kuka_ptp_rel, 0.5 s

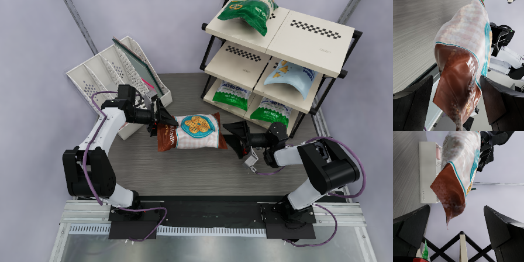R joints 19 94 24 75 -73 -88, 269 -53 195, -4 100 3, -2 -3 100, 86. L joints -1 88 68 -51 60 -23, 279 150 219, 16 -87 -47, 11 -46 88, 71. Camera -126 32 914, 49 3 -87, 1 -100 -2

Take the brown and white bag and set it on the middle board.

R: PTP_REL {A1 4.96, A2 1.06, A3 2.23, A4 -3.09, A5 5.20, A6 -1.55}
R: GRIP(86.2)
L: GRIP(30.7)
